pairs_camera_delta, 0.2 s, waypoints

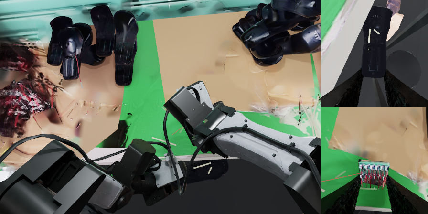R 118 30 855, 14 -11 98, 89 -43 -18, 54. L 28 191 898, 63 14 76, 34 83 -44, 43. Camera 850, -9 -35 -93

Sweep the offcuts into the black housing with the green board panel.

R: position x=-1 y=-1 z=-1 rotation rx=+0.3 ry=-0.2 rz=+0.2 grip=-40 | L: position x=+2 y=-3 z=+0 rotation rx=+0.5 ry=+0.0 rz=-0.3 grip=-43
